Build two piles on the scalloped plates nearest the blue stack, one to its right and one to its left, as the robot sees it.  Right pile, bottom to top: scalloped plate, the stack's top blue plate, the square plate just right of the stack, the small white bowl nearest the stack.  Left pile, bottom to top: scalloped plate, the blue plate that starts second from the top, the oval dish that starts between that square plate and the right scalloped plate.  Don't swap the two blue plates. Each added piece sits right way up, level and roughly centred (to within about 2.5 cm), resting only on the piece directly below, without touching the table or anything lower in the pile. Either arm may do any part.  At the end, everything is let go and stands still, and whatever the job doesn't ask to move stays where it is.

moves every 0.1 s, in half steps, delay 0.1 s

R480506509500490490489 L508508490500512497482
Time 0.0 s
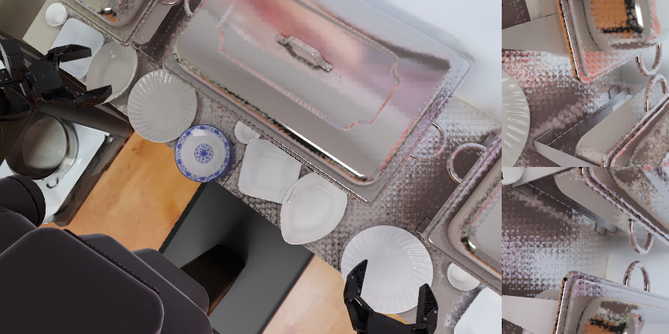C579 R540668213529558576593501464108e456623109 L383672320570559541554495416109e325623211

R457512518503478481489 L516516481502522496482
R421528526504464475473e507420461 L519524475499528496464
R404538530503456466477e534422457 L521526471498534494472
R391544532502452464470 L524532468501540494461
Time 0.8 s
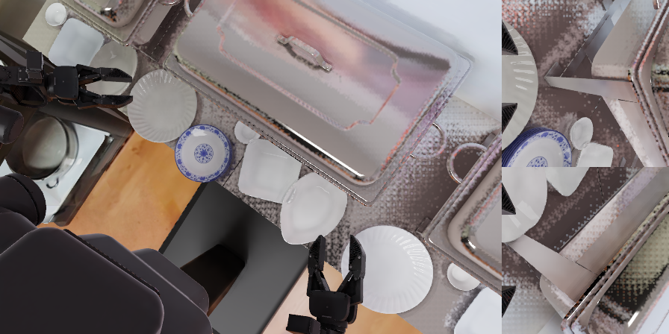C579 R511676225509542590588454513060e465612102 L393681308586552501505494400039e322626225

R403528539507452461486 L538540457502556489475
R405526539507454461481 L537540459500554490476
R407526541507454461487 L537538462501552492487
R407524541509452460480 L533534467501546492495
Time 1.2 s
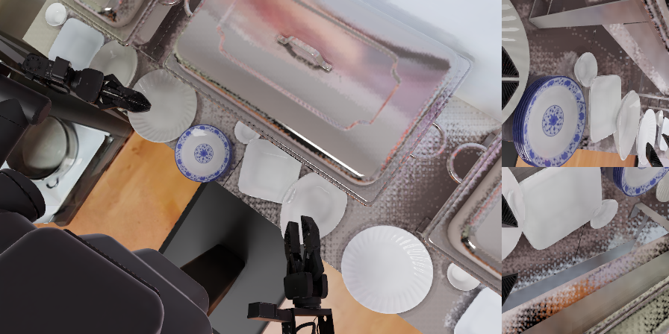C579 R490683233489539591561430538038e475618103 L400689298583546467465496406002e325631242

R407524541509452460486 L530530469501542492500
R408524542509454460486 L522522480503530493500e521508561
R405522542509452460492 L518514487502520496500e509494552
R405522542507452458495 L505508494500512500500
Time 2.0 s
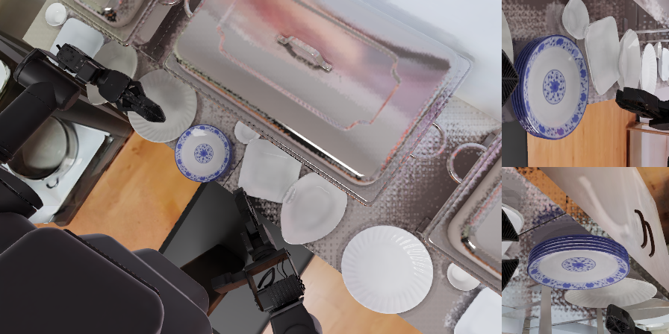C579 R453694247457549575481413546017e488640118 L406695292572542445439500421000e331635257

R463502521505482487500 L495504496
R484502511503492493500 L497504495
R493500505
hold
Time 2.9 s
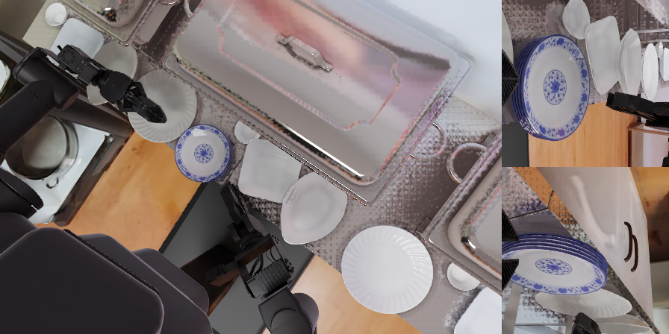C579 R447695250453551572468414540017e490645124 L407697289572543445439500421000e330633259

L527520462
L525516470
L523510477
L514504488
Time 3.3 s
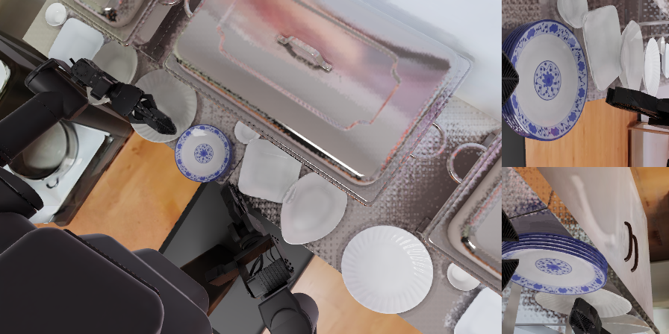C579 R447695251453551572468414540017e490645124 L412700284572543445439500421000e330634256

L504502495
hold
hold
L507500495
L511502492
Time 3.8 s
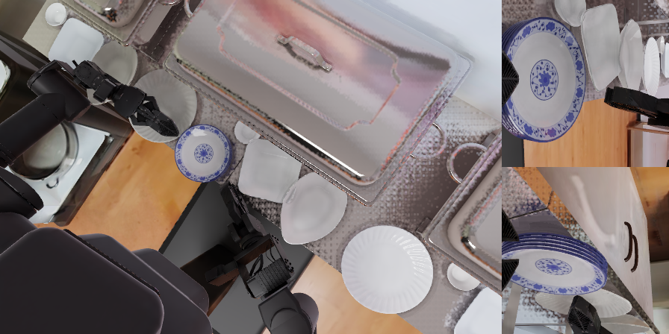C579 R447695250453551572468414540017e490645124 L413701283572542445439500421000e330635256

L514502488
L514504488
L512504489
L512504489
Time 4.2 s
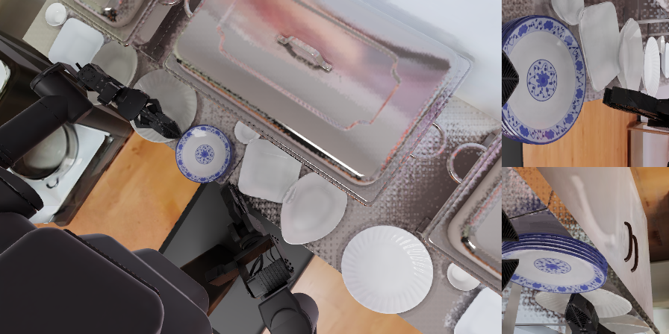C579 R447695250453551572468414540017e490645124 L415701281572543445439500421000e330635255

L515504490
L515504490
L515502490
L516502491
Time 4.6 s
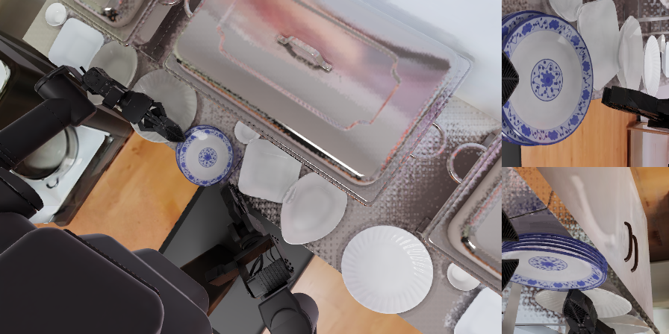C579 R447695250453551572468414540017e490645124 L417702279572543445439500421000e330636254

L511502495
L506500498
hold
hold
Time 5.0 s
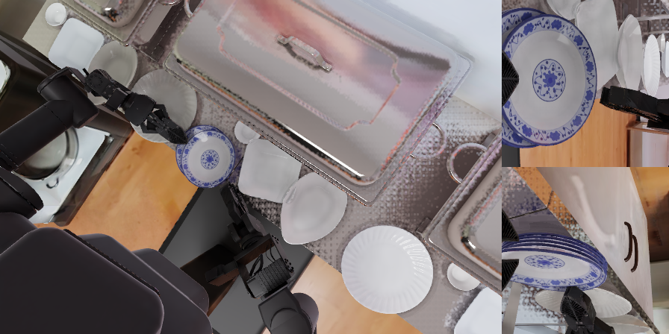C579 R447695250453551572468414540017e489645124 L419702278572542444439500421000e331636254

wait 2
R491508501499500498500
R482516505495500496500
R482512510
R489506515
R494508516
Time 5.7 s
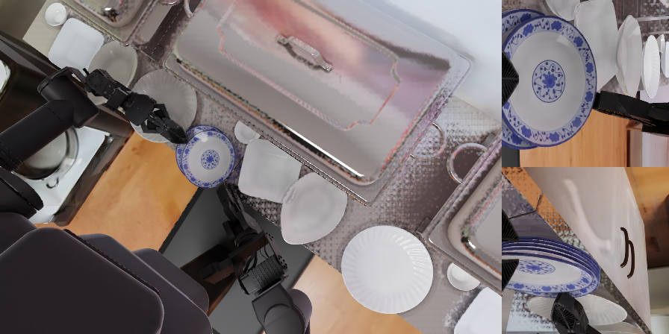C579 R443698251454554570466416543017e487647125 L419702278572542445439500421000e331636254

R493508517
R493508517
R494508516
R498506511500500500492
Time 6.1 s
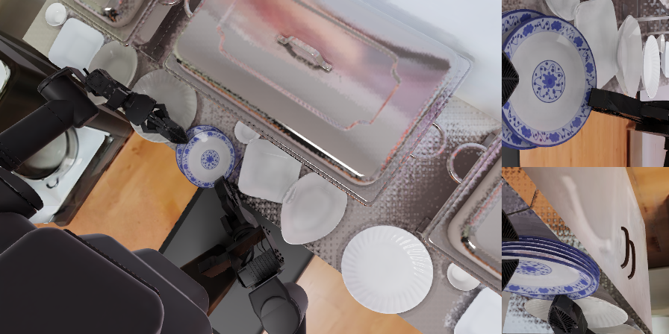C579 R442700254454554570467416543017e486649128 L419702278572542445439500421000e331636254

R501502504500500500492
R503500500502500499485
R502500499502500499489
R500500500500500500495
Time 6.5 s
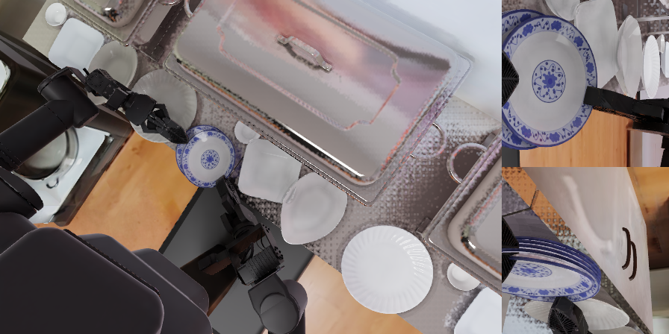C579 R442701255454554570466416542005e485649129 L419702278572542445439500421000e331636254

hold
R505484494
R510470486
R511456485
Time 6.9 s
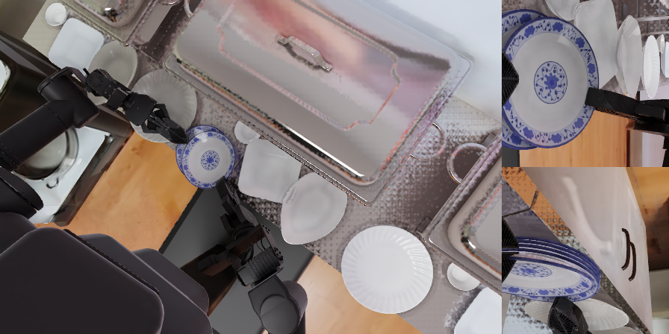C579 R442699254454555570466416543004e486649128 L419702278572542445439500421000e331636254

R511452485
R509458489
R507466493
R503480498
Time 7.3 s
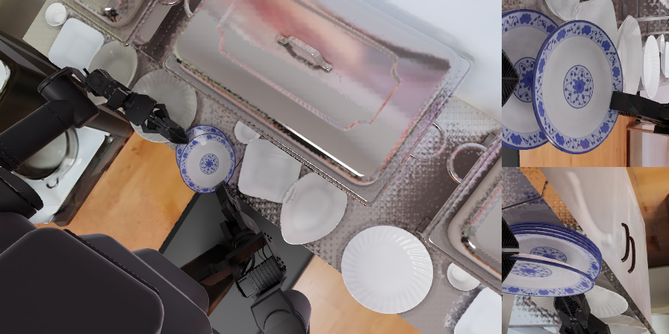C579 R444692251454555570466416543004e487646124 L419702278572542445439500421000e331636254

R502490499
R502496499
R501494502
R501494502
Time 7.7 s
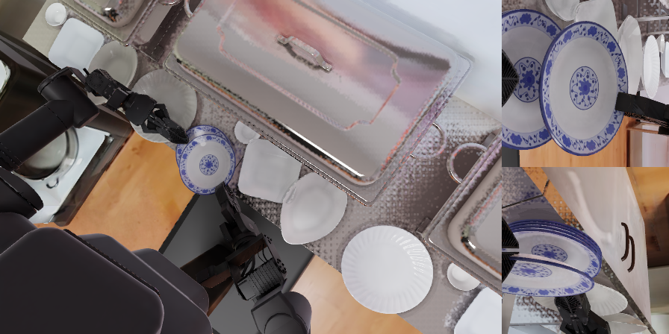C579 R444691251454555570466416543004e488645124 L419702278572542445439500421000e331636254

R501494502
R501494502
R501494502
R501494502
R500494503
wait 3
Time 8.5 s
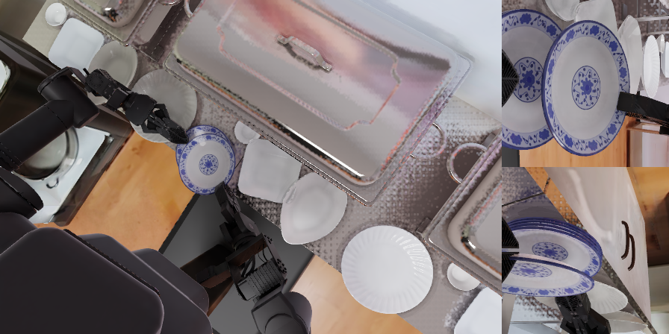C579 R444690251454554570466416543004e488645123 L419702278572542445439500421000e331636254

hold
R521498488501502502496 L485486510
R541496474501506502496 L470474521
R573500451499510498496 L464474522509500499514
R590498437497512500496 L469480515515502497505
R603504428496512498496 L471490501530506491506
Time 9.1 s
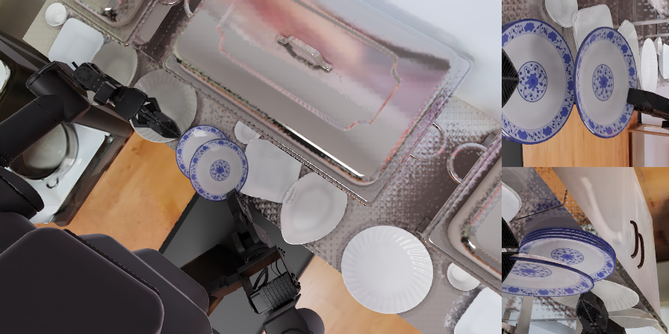C579 R457688243458553574470415544004e493635116 L413697282572544447439505421006e328633253

R605508427497512500496 L475496493547508487500
R607512426496512501496 L478498486553508485506
R607514423494514499496 L479498483556508483505
R607516423496512498496 L479500483558508482506
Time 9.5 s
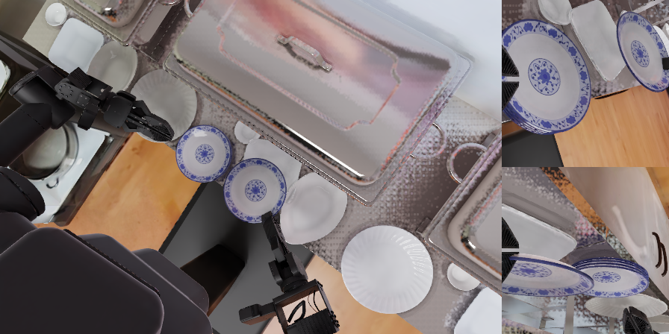C579 R478688230464552577475415546004e499618106 L409697280574554461436540435008e327633244

R604516422496512501496 L478500486556508483500
R608518425494514499496 L479498488557508484506
R607516426494514499496 L480496489559506483500
R608516427497514500496e513460494 L483494493560506480500
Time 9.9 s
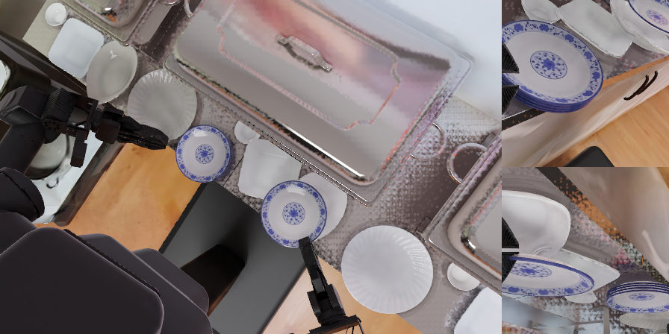C579 R496689218470553579479415549004e500608103 L405698277578558477438567459014e330638231

R609516426497514500496e518466497 L483494497560506480500
R607518426496512501496 L486494500553504482500
R608516427497512500496 L474496491559510486500e485458425
R609518429497514500496 L470498482552510488500e478446423
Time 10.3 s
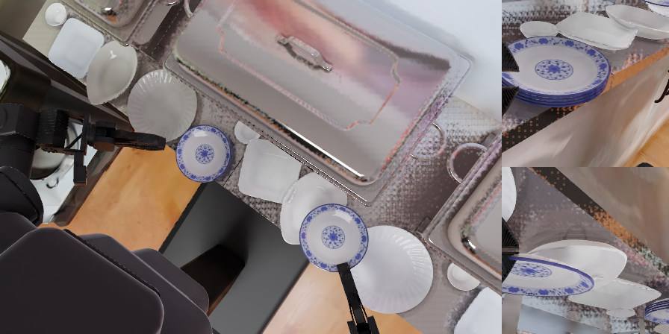C579 R520692202478553582485415551004e504602102 L405698276584554493446583487015e336641219

R608520427496514501496 L468494486548510488500e467432428
R596518435497512500496 L469492487537510494500e463434447
R588516444497510500496 L477490484524510496500e464444469
R562522459498506501496 L490494482507506500500
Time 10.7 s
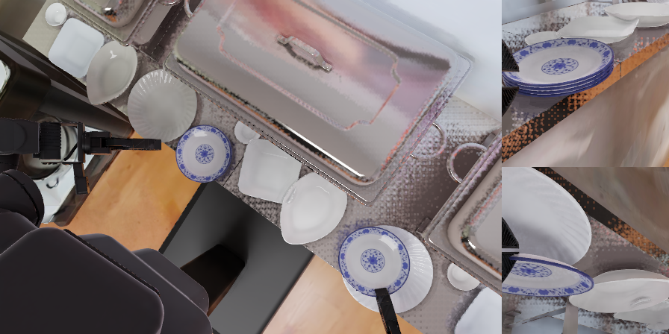C579 R539695189484554583490416553004e509601104 L401697276587550502450586507015e332634213

R545528474500504500496 L498502490
R518532487 L499502496e476472507
R507534495 Le471468511
R502520499 L494504492
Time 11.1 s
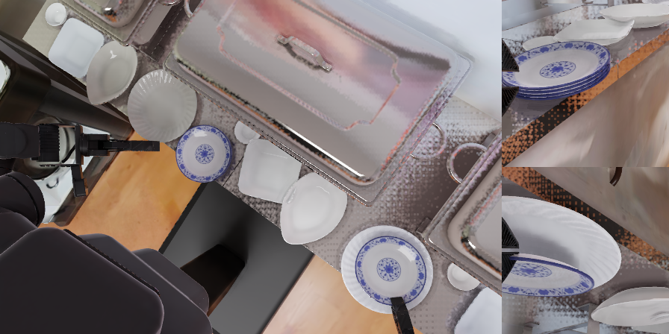C579 R545700186486554583491416553004e513603107 L401697275587550502450586508015e329630212

R503508500 L497504495
L498502497
hold
hold
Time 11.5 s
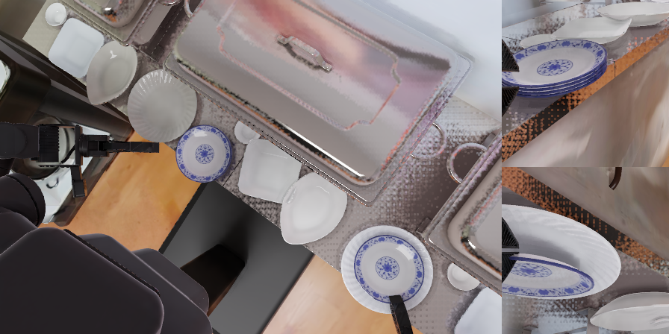C579 R545702186486554583491416553004e514604107 L401697274586550501450586507015e327628213

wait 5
R499504498
R497508495
R494510495
R496508498
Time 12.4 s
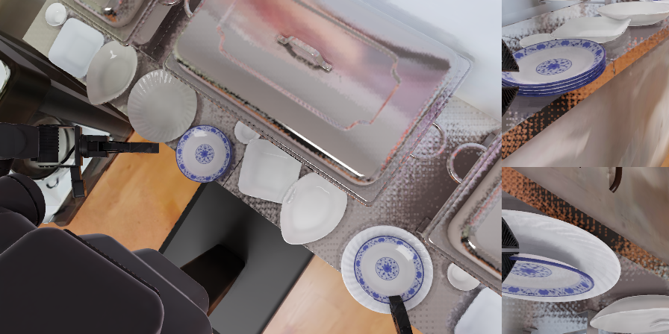C579 R545703185486554583491416553004e514604108 L400697274586550501450586507015e327628213

R497508500
R499510498
R499512498
R500500500
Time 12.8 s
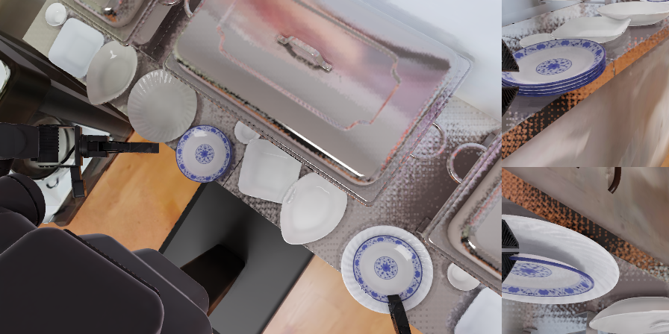C579 R544704186486553584491415552004e514605108 L400697274586550501450586507015e327628213

R500500500500500500496
hold
hold
hold
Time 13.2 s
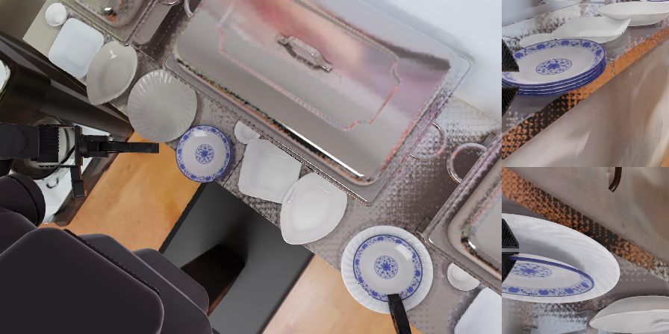C579 R544704186486552584491415552004e514605108 L400697274586550501450586507015e327628213

hold
R498498501500500500514
R498492504500500500510
R502484486500500500508
R505478465
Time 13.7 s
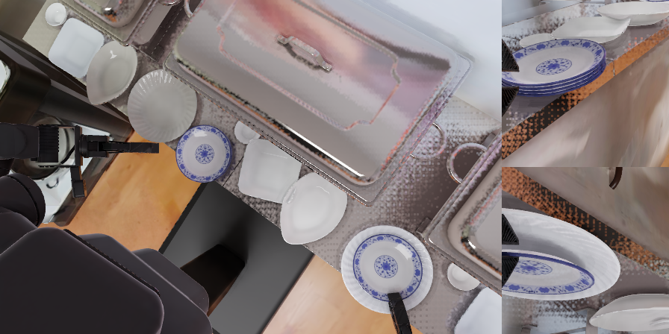C579 R544702186485552584491414551013e514604107 L400697274586550501450586507015e327628213

R507474454
R507472454
R504462463
R502452472
